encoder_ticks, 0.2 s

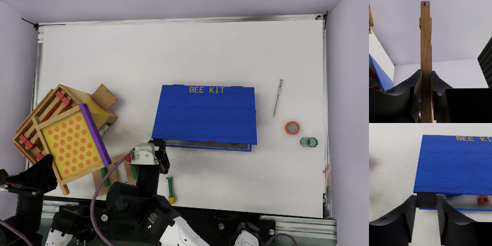R joints 63 90 74 -27 52 37, 297 -18 204, 90 1 -43, 2 -100 0, 31. L joints -15 26 32 -1 -7 -89, 256 226 339, 99 -12 7, -7 -1 100, 14. Camera 327 -194 896, 5 13 -99, 4 -99 -13
2759,3075,2889,1739,2638,2464,31,1882,2343,2407,2033,1968,1035,14

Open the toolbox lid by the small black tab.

2710,3085,2976,1807,2646,2340,19,1882,2343,2407,2033,1968,1035,0
